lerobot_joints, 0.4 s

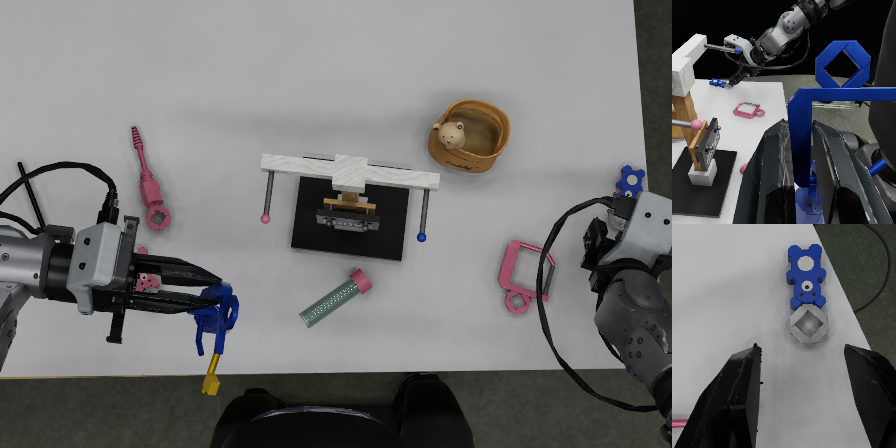R joints -20 -69 48 5 100 4 -26, 280 -321 43, 60 -20 -77, -34 -94 -3, 46. L joints -12 80 -5 -12 -68 8 -78, 193 110 270, -12 -98 -15, -99 10 13, 13. Camera 109 0 1028, 18 0 -98, -1 -100 0
{"right_j1.pos": -20.0, "right_j2.pos": -69.2, "right_j3.pos": 48.1, "right_j4.pos": 5.4, "right_j5.pos": 99.5, "right_j6.pos": 3.8, "right_j7.pos": -26.5, "right_grip.pos": 57, "left_j1.pos": -12.2, "left_j2.pos": 80.0, "left_j3.pos": -4.6, "left_j4.pos": -12.3, "left_j5.pos": -67.6, "left_j6.pos": 8.2, "left_j7.pos": -78.0, "left_grip.pos": 16}

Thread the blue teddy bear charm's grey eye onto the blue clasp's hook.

{"right_j1.pos": -19.5, "right_j2.pos": -69.3, "right_j3.pos": 48.0, "right_j4.pos": 5.9, "right_j5.pos": 98.9, "right_j6.pos": 3.8, "right_j7.pos": -26.5, "right_grip.pos": 58, "left_j1.pos": -12.2, "left_j2.pos": 80.0, "left_j3.pos": -4.6, "left_j4.pos": -12.3, "left_j5.pos": -67.6, "left_j6.pos": 8.2, "left_j7.pos": -78.0, "left_grip.pos": 0}
